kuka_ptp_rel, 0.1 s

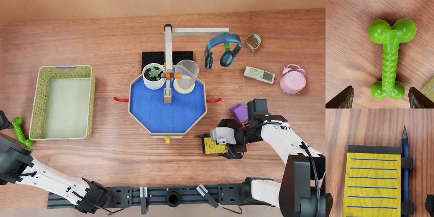R joints -4 84 33 -43 -34 -98, 184 -173 32, -2 55 -83, 100 4 1, 93. L joints 56 126 108 -72 0 25, 237 605 88, 0 0 -100, 52 -85 0, 54. Camera 33 31 895, 32 0 -95, -2 -100 -1

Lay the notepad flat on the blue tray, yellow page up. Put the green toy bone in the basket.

R: PTP_REL {A1 0.03, A2 -0.13, A3 -0.13, A4 0.08, A5 -0.04, A6 -0.19}
R: GRIP(93.6)
L: GRIP(55.0)
